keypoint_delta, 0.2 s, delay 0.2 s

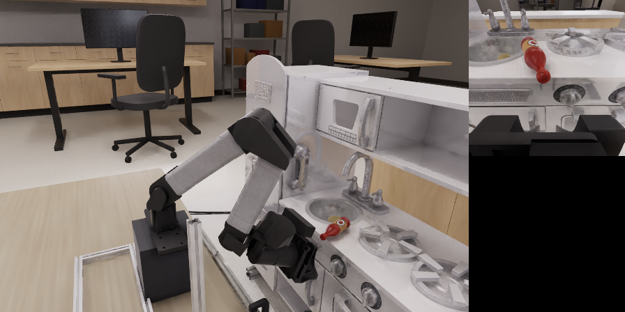R 191 559 658, 84 39 37, 40 0 -92, 28. Camera 734, 0 35 94, 100 0 0

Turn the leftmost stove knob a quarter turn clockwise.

R508493447486465537504466536
